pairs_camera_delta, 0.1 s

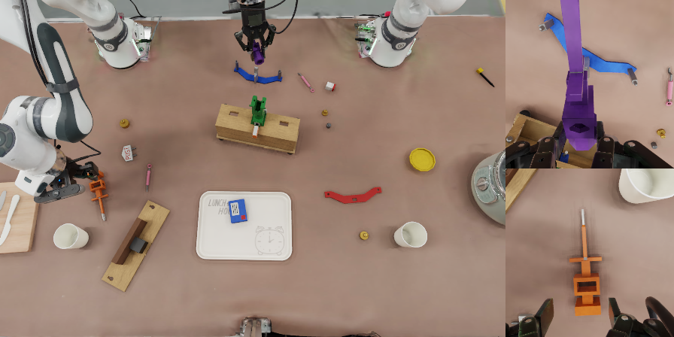R -531 37 997, 0 28 96, -95 29 -8, 59. L 19 -384 1075, 11 69 72, 95 -28 12, 32. Camera 1050, -2 -33 -94

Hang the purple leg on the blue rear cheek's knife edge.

R: position x=+0 y=+0 z=+0 rotation rx=+0.0 ry=+0.1 rz=+0.0 grip=+1 | L: position x=-50 y=-8 z=+27 rotation rx=-2.1 ry=+6.0 rz=+15.8 grip=-32
